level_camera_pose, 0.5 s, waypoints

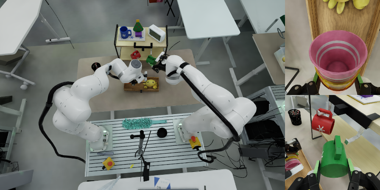R 74 918 631, -65 45 61, 57 -24 78, 61. L -109 1086 553, -15 98 15, 1 15 -99, 61. Camera 1176, -1 93 35, 100 2 0
R518730408435545561557476578061 L473771388485598515501515401061

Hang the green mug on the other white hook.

R519729412435545562557476578021 L473778388475595516500517401021
